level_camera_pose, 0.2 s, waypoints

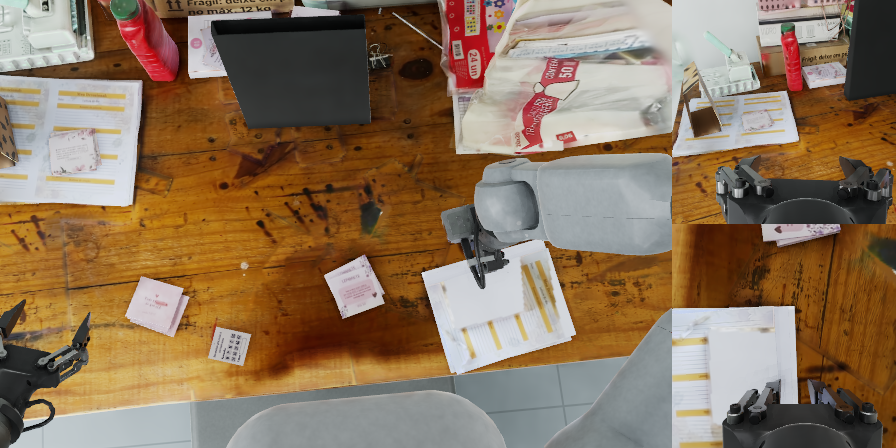R 220 1300 274, 1 100 -4, -26 5 97, 33. L -371 1113 164, 15 58 80, 98 1 -19, 89. Camera 1314, 0 97 25, 100 0 0
R555825318501600496474505597033 L407778291515558580598501481089

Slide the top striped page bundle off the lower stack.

R555825317500600500474500597033
